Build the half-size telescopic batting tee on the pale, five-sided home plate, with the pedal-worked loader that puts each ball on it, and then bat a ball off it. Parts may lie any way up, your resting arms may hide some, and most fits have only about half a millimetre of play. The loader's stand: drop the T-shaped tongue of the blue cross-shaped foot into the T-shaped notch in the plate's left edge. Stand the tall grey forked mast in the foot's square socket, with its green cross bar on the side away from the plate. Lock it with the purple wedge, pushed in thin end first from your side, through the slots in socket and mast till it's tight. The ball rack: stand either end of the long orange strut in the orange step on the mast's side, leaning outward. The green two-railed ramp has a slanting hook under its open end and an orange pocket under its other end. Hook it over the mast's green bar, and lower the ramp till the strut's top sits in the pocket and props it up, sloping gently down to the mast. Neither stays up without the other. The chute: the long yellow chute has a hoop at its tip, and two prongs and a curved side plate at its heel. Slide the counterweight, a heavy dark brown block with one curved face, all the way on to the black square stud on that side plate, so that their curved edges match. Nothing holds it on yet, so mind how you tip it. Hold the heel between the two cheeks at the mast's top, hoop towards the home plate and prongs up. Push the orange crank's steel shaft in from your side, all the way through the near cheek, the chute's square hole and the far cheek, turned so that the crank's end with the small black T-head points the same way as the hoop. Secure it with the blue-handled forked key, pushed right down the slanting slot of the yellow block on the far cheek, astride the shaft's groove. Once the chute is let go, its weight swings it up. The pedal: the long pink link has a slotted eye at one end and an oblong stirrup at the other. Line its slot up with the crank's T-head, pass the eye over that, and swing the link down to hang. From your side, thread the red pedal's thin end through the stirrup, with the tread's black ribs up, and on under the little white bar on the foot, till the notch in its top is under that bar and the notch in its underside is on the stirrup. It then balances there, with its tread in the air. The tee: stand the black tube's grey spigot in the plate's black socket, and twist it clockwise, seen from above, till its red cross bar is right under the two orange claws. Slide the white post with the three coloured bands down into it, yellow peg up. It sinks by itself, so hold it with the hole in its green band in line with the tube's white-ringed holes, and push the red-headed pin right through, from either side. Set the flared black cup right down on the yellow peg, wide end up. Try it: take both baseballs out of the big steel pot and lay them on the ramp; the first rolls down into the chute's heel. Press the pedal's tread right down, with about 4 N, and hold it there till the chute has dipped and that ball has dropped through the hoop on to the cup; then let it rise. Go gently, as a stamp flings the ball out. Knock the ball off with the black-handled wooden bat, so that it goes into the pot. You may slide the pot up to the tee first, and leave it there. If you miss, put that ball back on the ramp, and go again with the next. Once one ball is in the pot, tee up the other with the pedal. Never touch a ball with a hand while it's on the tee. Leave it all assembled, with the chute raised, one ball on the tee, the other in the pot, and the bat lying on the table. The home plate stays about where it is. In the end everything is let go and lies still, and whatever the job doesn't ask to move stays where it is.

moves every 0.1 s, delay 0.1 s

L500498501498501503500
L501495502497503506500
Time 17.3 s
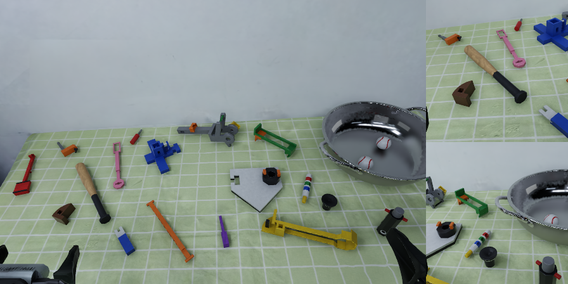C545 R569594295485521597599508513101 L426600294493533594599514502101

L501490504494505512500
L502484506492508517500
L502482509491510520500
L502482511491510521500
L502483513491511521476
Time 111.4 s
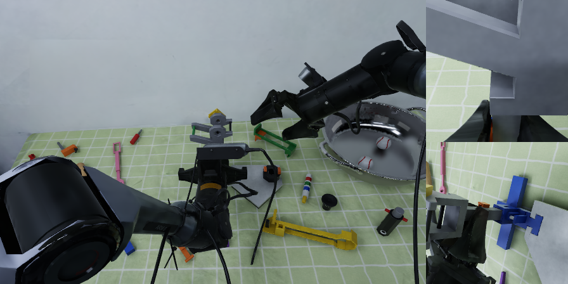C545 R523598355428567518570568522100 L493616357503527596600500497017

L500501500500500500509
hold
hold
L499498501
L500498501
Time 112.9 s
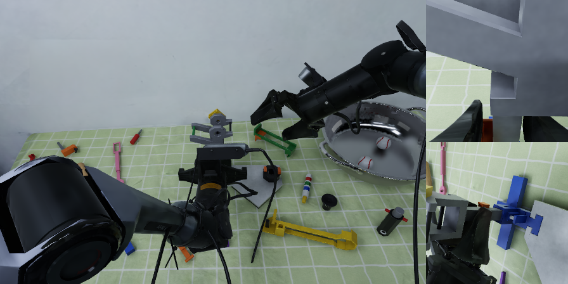C545 R523598355428567518570568522100 L493616357503527596600500497027

L500491467
L511493467498506501500
L520496471497511502500
L531501476495517505500
L540505478494521507500
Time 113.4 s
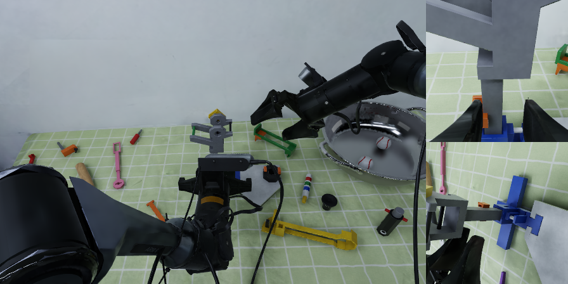C545 R523598355428567518570568522100 L495613348506527596600500494027

L532506483495517506500
L532506481495518507500
L536505479495520507500
L528504482496516506500
L530504478496518507515
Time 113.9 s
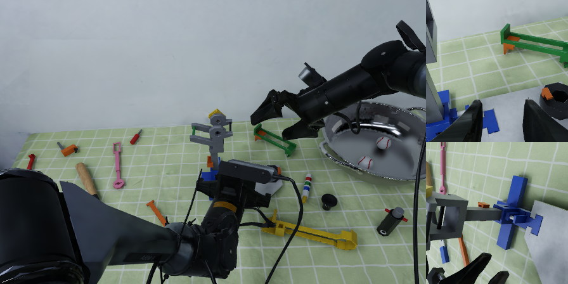C545 R523598355428567518570568522100 L507615342525534591596506471027

L533504475497521508515
L537504470497524510507
L538505466497525511500
L535506464497525512500
L532505464497525512500
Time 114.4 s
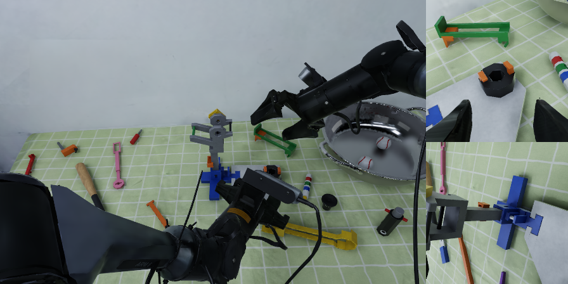C545 R523598355428567518570568522100 L521617332546542578582514444041

L529504463498525512500
L527504462499525513500
L523504462500524513500
L520505462501524513500
L516505462501523514500
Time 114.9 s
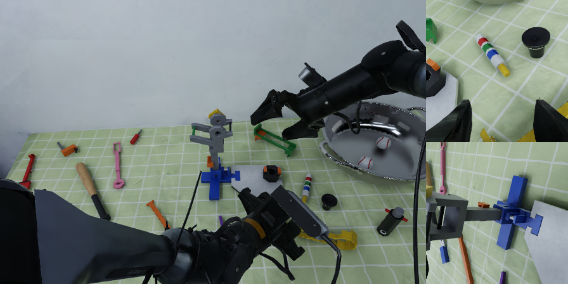C545 R523598355428567518570568522100 L530620321559552561560523423041

L513506462502523514500
L509506463502523515500
L507506465503523515500
L503506466503522516500
L501507467504522516500
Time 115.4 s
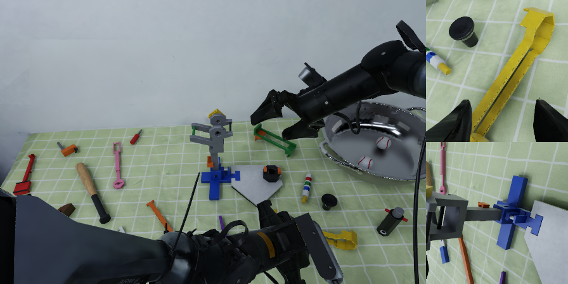C545 R523598355428567518570568522100 L534623307564564542526534409041

L497507469505521516500
L494507471505521517500
L491507473506520517500
L489507475506520517500
L487507478507520517500
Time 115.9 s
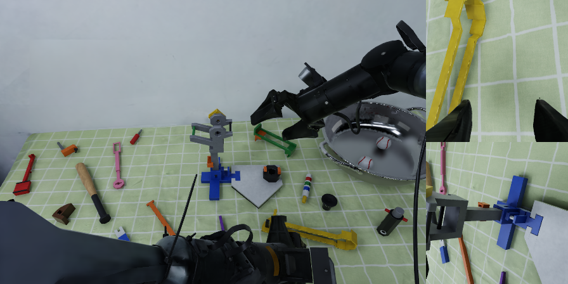C545 R523598355428567518570568522100 L532627297559575529492541409041

L485507480507520518500
L483506483508519518500
L482506485509518518500
L480505488509517519500
L479504491509516519500
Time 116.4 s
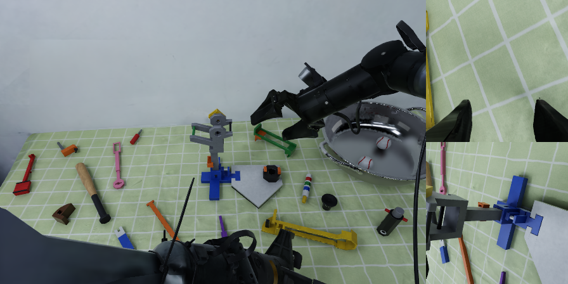C545 R523598355428567518570568522100 L526630291547585524460545420041

L477502495509516519500
L476502497510516519500
L475500500511516519500
L475499502512515519500
L475498505512515520500
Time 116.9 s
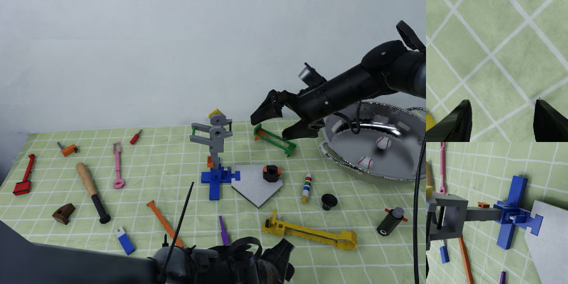C545 R523598355428567518570568522100 L518632290531591527434541437041

L475496507513514520500
L474494509513514520500
L474493511513513520500
L475490513514512520500
L474489515515512521500
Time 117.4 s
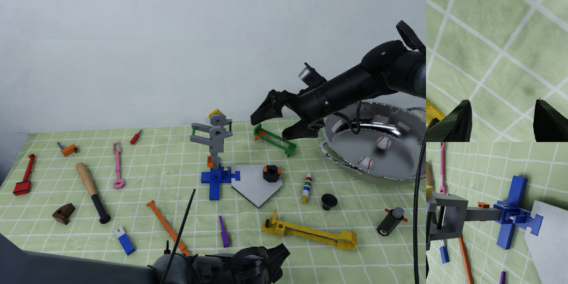C545 R523598355428567518570568522100 L509630294514591538415531457041

L475486516515511521500
L478485516514510520500
L483487512511507515500
L484486513512507515500
L483484515513508517500
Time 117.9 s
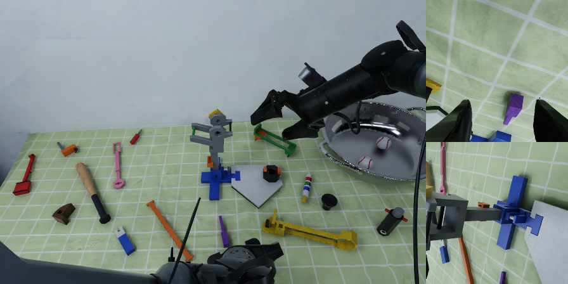C545 R523598355428567518570568522100 L502626300500585552405517473041

L484484514513508517500
L486486512511506515500
L490491507507504510500
L493495503504502507500
L494497501502501505500
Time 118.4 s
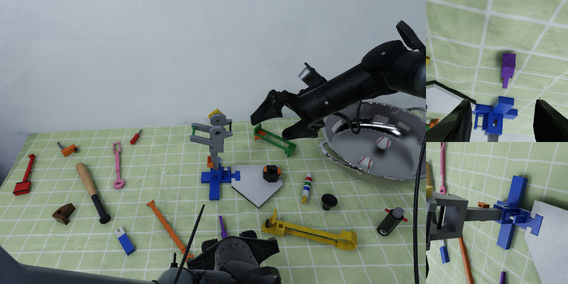C545 R523598355428567518569568522100 L499622305493578563402506482041

L494498500502500504500
L495498500502500504500
L495498500502500504500
L495499500501500503500
L497499500
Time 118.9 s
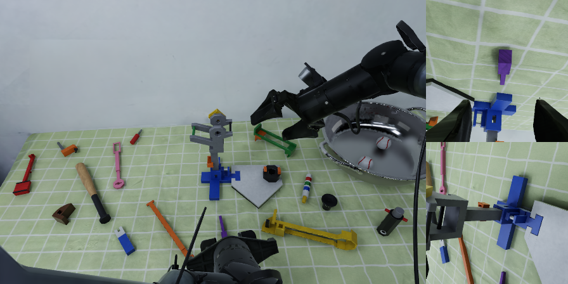C545 R523598355428567518569568522100 L498621305492577564402504482041

hold
hold
hold
hold
L500509505500501501493
L499518510500501501493
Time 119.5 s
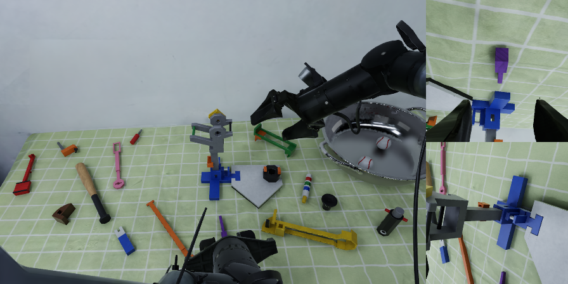C545 R523598355428567518569568522100 L498621305491576564402503483040

L499524513
L499524514498500500500
L498521512
L498518510
L499515508
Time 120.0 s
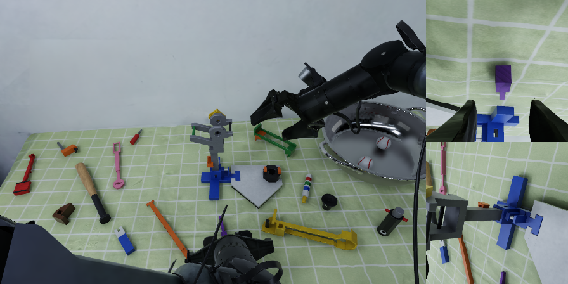C545 R523598355428567518569568522100 L498628309490576564401500485035

L499512506499500498500
L499511506
L498510506
L497511506
L497511506
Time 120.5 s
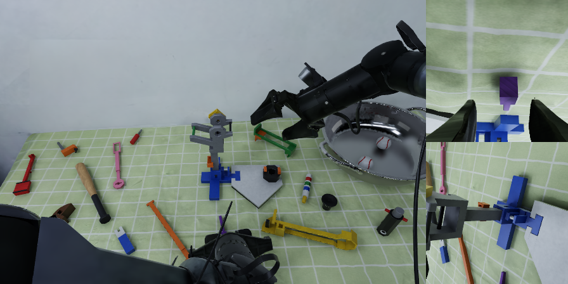C545 R523598355428567518569568522100 L498632312491576564401500486035

L497509504
L497507502
L498505501
L498505500
L497505500
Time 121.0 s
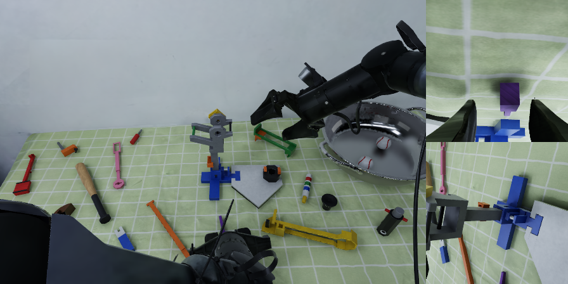C545 R523598355428567518569568522100 L498633313491576564401500486035

L498504500
L498503500
L499502500
hold
hold
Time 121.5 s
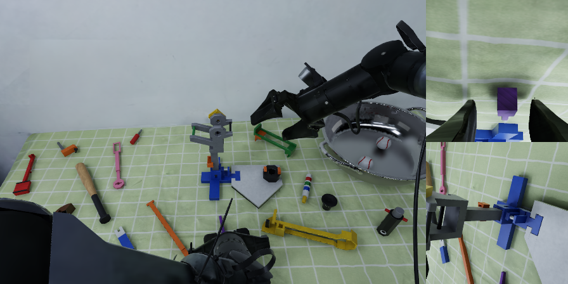C545 R523598355428567518569569522100 L497634313491577564401501485035

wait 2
L500501500
L500502500
L500503500
L500503500
L500503500
L500502501
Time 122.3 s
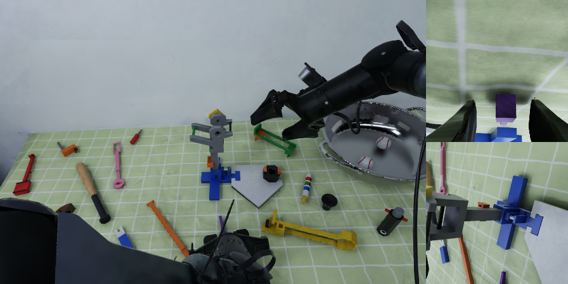C545 R523598355428567518569569522100 L497635313491577563401501485035

L500502501
L500502501
L500503500
L500500500
hold
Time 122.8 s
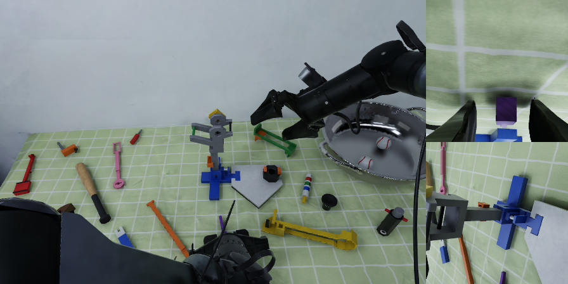C545 R523598355428567518569569522100 L497636313491577564401501485035

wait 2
L500499499
L501497497
L501496496
L501494495
L501494496
L501495497
L501495498
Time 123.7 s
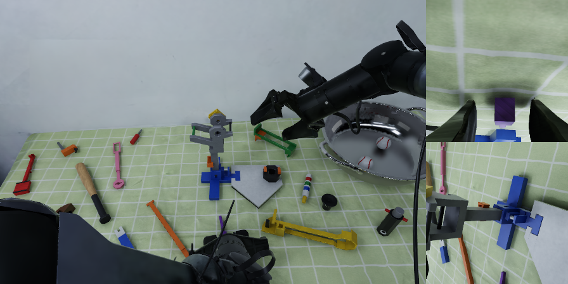C545 R523598355428567518569569522100 L497636313491577563401501485035

L501495499
L501495499
L501495499
L500495499
L500497499
hold
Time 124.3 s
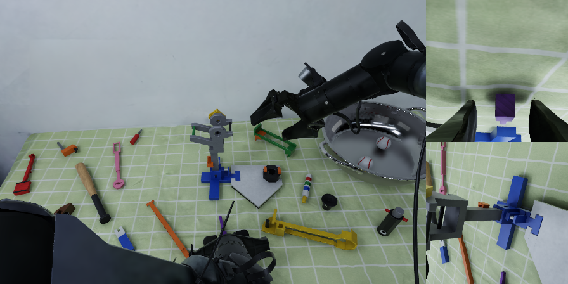C545 R523598355428567518569569522100 L497635312491577563401501485035

hold
hold
hold
L500500500500500500465
L500500500500500500465
L500500500500500500480
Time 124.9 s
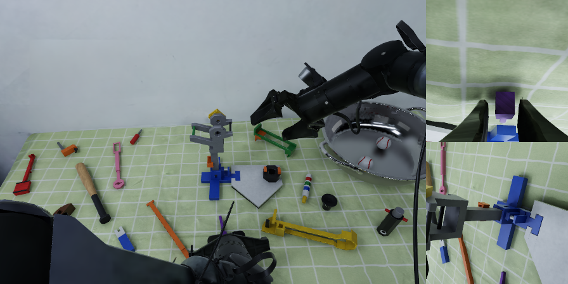C545 R523598355428567518569569522100 L497635312491577563401501485015

L500500500500500500489
L500500500500500500489
L500500500500500500489
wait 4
R499504498497502499500 L500494500
R499507496493503499500 L500489500
R498513494488507497500 L500479502
R498519491483510495500 L500472505
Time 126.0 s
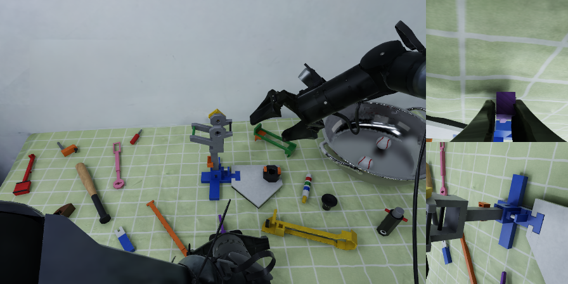C545 R523598355428567517570569519100 L497633312491577563401501485011

R498521490482512493460 L499475520503504499490
R498521490482513493460 L497481534506507499490
R500516493487510494460 L497489533506507499490
R501515494488510494460 L496496536505510500490
R501516494488510494460 L494501538505512501490
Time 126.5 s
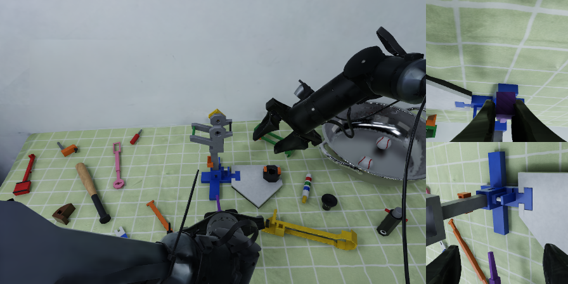C545 R521604351435575510575566493054 L495625319494574567401502488011

R501516494488510494464 L494503538504512501490
R501517494487512492479 L495507532503510501490
R502518493486515491500 L497513526501508501490
R502519493485517490500 L499515517500505501490
R502519493485518490500 L500514511499503500490
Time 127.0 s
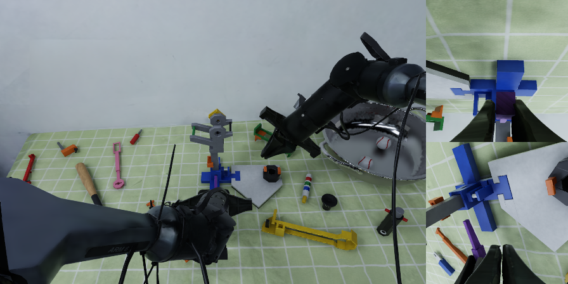C545 R521611347444582505577555467000 L493626333502570571400500502011

R503519494487519489500 L502509506
R504519494488520489500 L502506504
R505518495489520489500 L502503503
R505518495489521489500 L502503503
R505518496490521488500 L502503503
